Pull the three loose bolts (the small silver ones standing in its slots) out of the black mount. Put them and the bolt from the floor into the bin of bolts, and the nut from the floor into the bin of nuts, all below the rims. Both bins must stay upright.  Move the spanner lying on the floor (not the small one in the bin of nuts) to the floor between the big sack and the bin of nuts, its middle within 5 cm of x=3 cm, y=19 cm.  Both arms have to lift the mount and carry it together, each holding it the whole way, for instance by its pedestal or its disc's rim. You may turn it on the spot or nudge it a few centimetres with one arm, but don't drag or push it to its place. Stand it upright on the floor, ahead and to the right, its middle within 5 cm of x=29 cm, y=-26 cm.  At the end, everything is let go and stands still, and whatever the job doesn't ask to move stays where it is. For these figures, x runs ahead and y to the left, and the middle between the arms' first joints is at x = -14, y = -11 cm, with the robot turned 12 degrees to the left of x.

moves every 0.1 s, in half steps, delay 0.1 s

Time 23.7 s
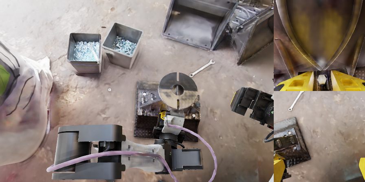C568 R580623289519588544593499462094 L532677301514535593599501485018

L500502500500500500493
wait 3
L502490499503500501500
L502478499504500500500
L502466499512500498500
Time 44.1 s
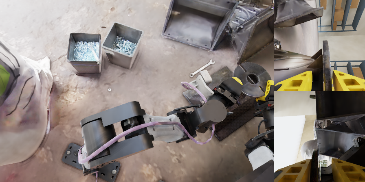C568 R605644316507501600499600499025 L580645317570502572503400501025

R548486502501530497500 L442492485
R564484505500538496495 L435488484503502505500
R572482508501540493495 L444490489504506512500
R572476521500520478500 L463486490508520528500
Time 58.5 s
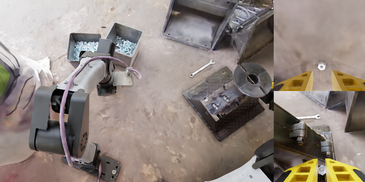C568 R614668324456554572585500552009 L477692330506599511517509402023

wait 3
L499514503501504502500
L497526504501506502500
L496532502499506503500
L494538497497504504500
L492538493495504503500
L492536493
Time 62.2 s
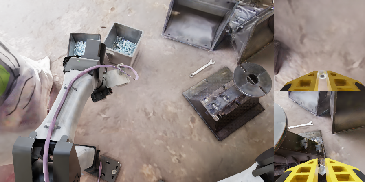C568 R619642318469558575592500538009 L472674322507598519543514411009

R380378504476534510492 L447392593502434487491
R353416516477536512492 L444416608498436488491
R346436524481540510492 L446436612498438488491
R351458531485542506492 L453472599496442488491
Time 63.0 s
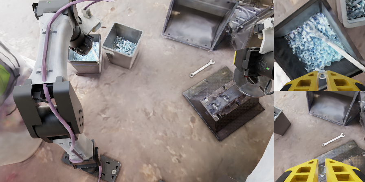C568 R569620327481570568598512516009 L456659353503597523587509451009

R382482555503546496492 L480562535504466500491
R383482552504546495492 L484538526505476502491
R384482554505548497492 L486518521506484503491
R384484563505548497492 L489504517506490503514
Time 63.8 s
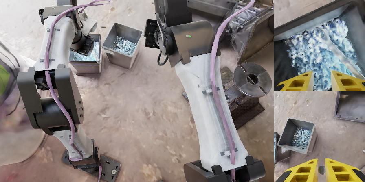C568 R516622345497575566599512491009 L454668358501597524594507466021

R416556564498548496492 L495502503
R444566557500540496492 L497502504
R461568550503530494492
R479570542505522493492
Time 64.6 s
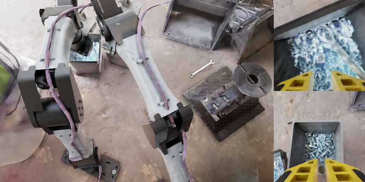C568 R494646362512578561595510470009 L453669358499597524594509468021

R488588572518506495492 L501496502
R497582567521506496492
R502574569521506498492 L501496502
R506554563521504496492
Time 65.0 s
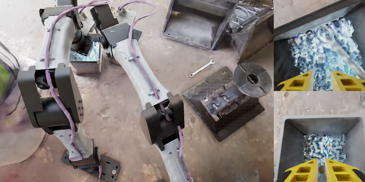C568 R491664369513578562595509469009 L453669358499597524594509468021

R508538554521504496492
R512516541518504495492
R513500529515504494492
R512492523512504494514
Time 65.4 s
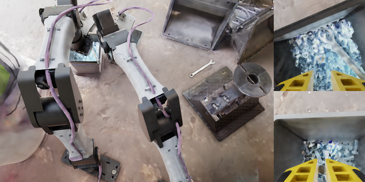C568 R490671374512575565595511469009 L452668358499597525594509468021

R513496516510504493514
R512498514508504494511
R512498514508504494500
R513500511506504495500
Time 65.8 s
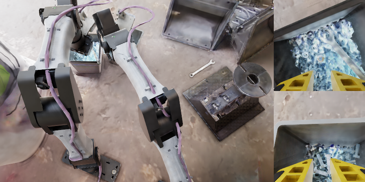C568 R490670375512573567594512469021 L452668358499597524594509468021

R510504506503502494500
R508506503
R503504501
hold
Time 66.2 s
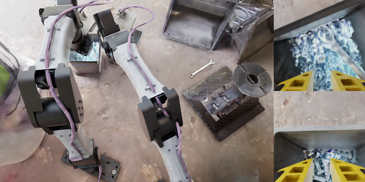C568 R492670376515571569594510469021 L453668358499597524594509468021

hold
hold
R499496498
R499496498
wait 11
R503468496 L505478497
R504438495 L510456497
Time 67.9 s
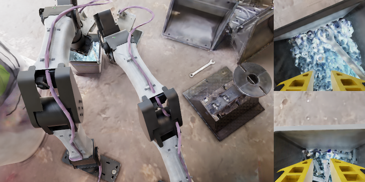C568 R492671376516572568594509469021 L453668358499597524594509468021

R513410491 L517448493502512495500
R521400489 L525454487501524488500
R548428462 L524476481498522488500
R568436440 L516486483498516492500
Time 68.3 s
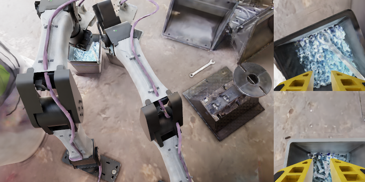C568 R493660376515571569594510468021 L454662359503597526593507463021

R592430413498504501509 L530474480502530486500
R602410410509508504509 L546456476504548478500
R607412408513514504505 L577450466506560472500
R608424409514518502500 L601450456507564467500
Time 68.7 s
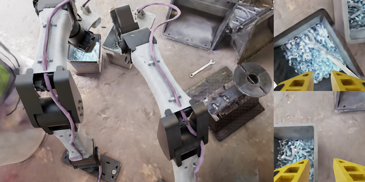C568 R513653358521575562593505463029 L460658357516596523585498447021

R609444407512518501500 L628466442506566468500
R613458405510520497500 L649474435505568466500
R618462402509520495500 L663488428506572463500
R620460401509520495500 L665498427504572460500
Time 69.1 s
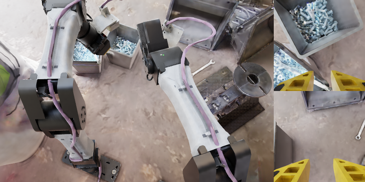C568 R529649342526575561589505456029 L477655352534592518565490425021

R620460401509518495500 L664504430504570460500
R621462398506516495500 L664502434506566461500
R618468398505514493500 L665504436507562462500
R613474396502512495500 L664508439507558462500
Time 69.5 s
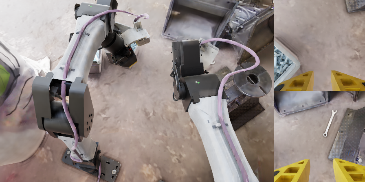C568 R550644325536573559583504445029 L503657341553585501532481407021

R608480392499512494500 L661514441506558463500
R606484392495512496500 L659522442503558462500
R599488396495512496500 L655530442500560462500
R593492402494512497500 L652528441501564459500
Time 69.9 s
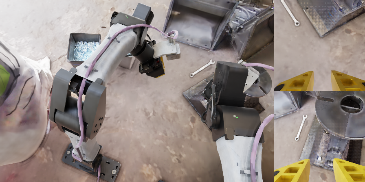C568 R571640306545570555575502434029 L530660331563576484498481402021

R577496414494504497500 L637520446504562460500
R568496426495496498500 L623510454505558459500
R548498445496490500500 L606506453505556459500
R533500460498486501500 L597510449504558460500
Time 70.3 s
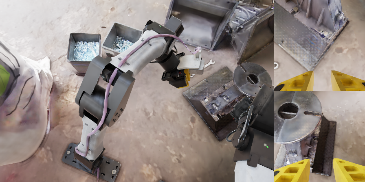C568 R588639290552570548568499427029 L551666324566566464465484407021

R510502484499484503500 L583516447500558462500
R494502501501484502500 L566518445499560464500
R487498509503486501500 L539514450496550471500
R489498508503490501500 L520508456494540476500
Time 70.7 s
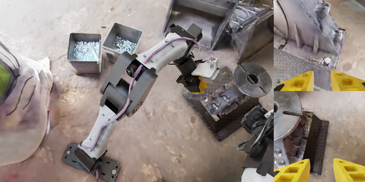C568 R592639286551572548570498428029 L566670319563557448439496421021

R492496506503492501500 L503498462492526484500
R494494505503494501500 L498492470491516491500
R496494505 L496492475491508496500
R496494502 L498494479489506497500
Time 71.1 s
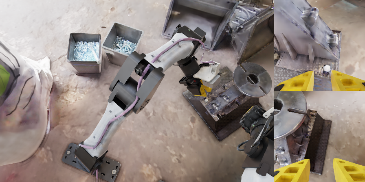C568 R591639286549572549572499431029 L567671316560554441429502430021

R498494501 L498496479490504498500
R500496500 L499496480490504498500
L501500484491502500500
L501502488493500499500
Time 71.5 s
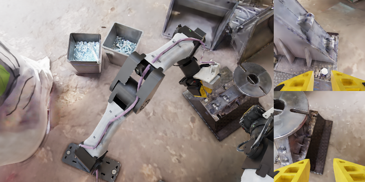C568 R591639287548572550573499431029 L567670314560552439428502431021

L499504494
L498504496
hold
hold
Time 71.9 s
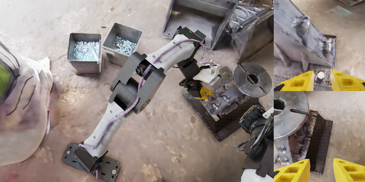C568 R591639287548572550573499431029 L567671313560550437428500431021

hold
hold
hold
L499496503
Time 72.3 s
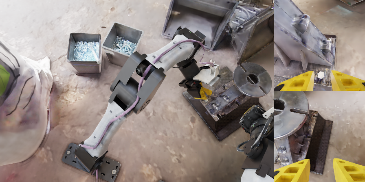C568 R591639287548572550573499431029 L567671313560550437428500431021

L499496503
L499496503
L504506498
L506514495
L509522491
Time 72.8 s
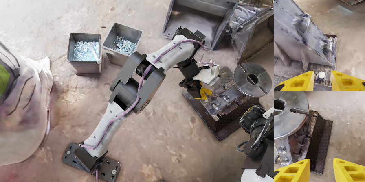C568 R591639287548572550573499431029 L567672313560550437428500431021

L512522489
L513518491
L512514496
L509510500
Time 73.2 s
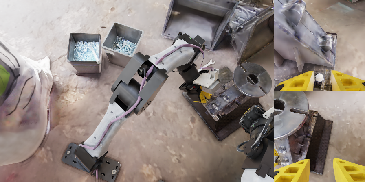C568 R591639287548572550573499431029 L568676311560550437428498431021

L505510502
L502508499
L502506499
L502504499
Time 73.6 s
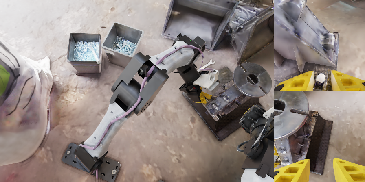C568 R591639287548571551573499431029 L569677311560550438428500431021

hold
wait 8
L501502497
L503502496
L501502497502500504486
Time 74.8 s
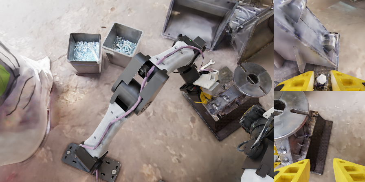C568 R591639287549571551573499431029 L569677311561549438428501431021

L499502498502500504486
L498502501502500504494
L497502504
L497502504
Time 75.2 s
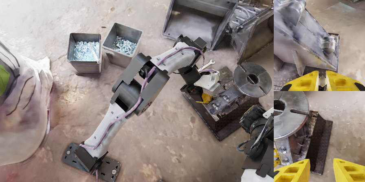C568 R591639287548571551573499431029 L570677311560549437428500431009

L497502504
L497492504
L497480504
L497468504
L498456501
L498448501
L496444502
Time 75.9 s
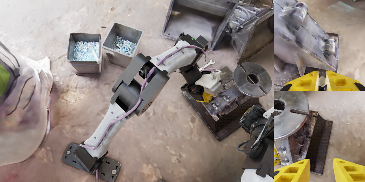C568 R591639287548571551573499431029 L570675311559551437428499431009

L496450502
L496458502
L496466502
L496468502
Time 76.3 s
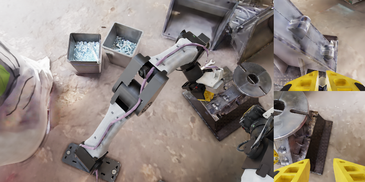C568 R591639287548571551573499431029 L570673311558552437428498431009

L496468502
L498468501
L498470501
L497474499
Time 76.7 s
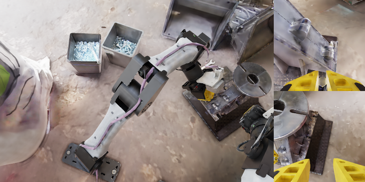C568 R591639287548571551573499431029 L570672311558552437428498431009

L501480502502500495500
L504492503
L504500503
L504502503
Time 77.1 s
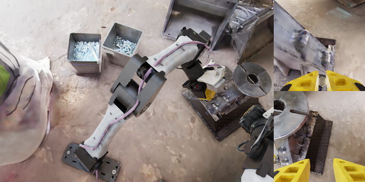C568 R591639287548571551573499431029 L569668310558552437428499431009

L504502503
L504502503
L504502503
L504504503
L504504503
L501504502
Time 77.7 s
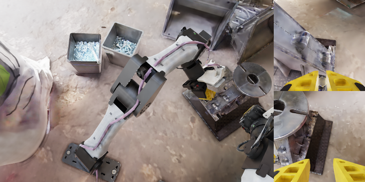C568 R591639287548571551573499431029 L570668310559551437427499431009

L501504502
L500506500
L500506500
L500506500
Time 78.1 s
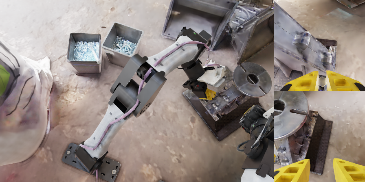C568 R591639287548571551573499431029 L570668311559551437427500431009

L500506500
L497506499
L497504499
L483502516498500501491
L468500530498498501491
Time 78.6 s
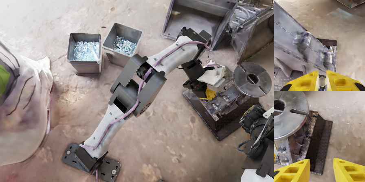C568 R591639287548571551573499431029 L570668311560551438427501431009

L459494537498486510492
L457492534496474518492
L449478531495458530492
L443456541502442538492
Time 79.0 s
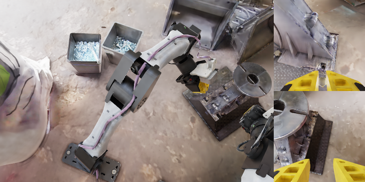C568 R591639287548571551573499431029 L564669317563551441434496425008

L426436566506432542492
L407434589507426544492
L390450605504426546492
L376468603500428547492
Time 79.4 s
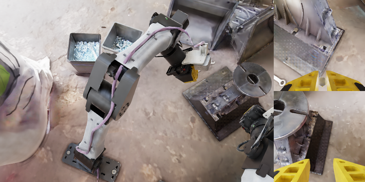C568 R591639287548571551573499431029 L552658327569562463461488409008

L369472598497436547492
L367462595498442544492
L364456594501448540492
L361466588498452539492
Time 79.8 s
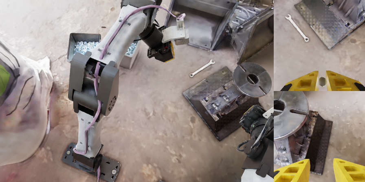C568 R591639287548571551573499431029 L532652345566573485496484401008

L360494587492450540492
L361516584486448543492
L373538573485444544492
L386550567486444543492
